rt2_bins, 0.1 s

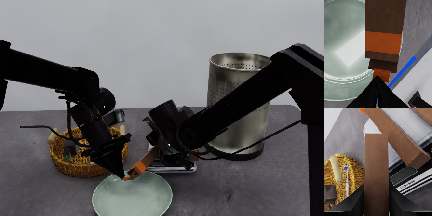R 368 -13 102, 78 22 -59, -34 -63 -69, 24. L 246 84 105, -27 -47 -84, -47 -70 54, 0. Camera -327 3 545, 91 -3 -42, -3 -100 0

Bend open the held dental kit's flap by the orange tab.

0 128 128 128 128 128 128 202 124 126 124 128 128 128 255
